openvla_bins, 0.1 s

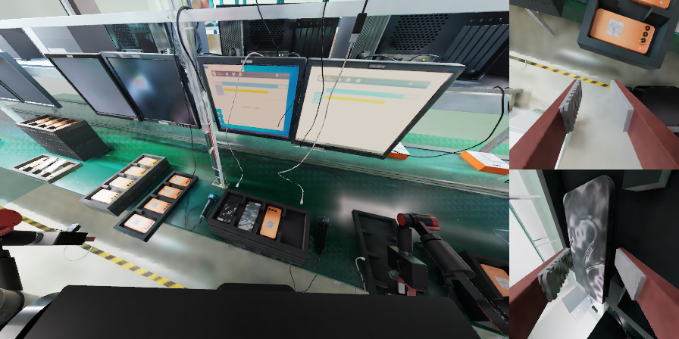R 597 495 560, -1 100 -4, 27 4 96, 46. L -732 304 621, 1 45 89, 100 -1 0, 30. Base. Head 0 41. Camera 789, -1 -73 -68

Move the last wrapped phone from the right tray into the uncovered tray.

127 131 127 127 127 127 168 128 128 128 128 128 128 109 128 128 128 128 128
